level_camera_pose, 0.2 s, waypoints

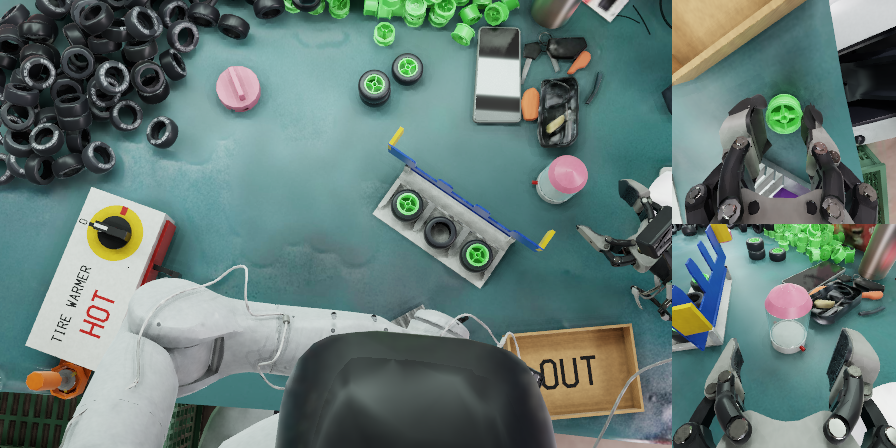R 392 1217 239, -70 17 69, 70 0 72, 88. L 188 1276 -17, 31 94 -14, -41 0 -91, 31. Camera 1299, 0 99 17, 100 0 0
R598804310430517569570500572088 L547819246531594486459500409031

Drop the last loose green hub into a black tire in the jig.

R598804310429517569570500572089 L547818246531594486459500409000
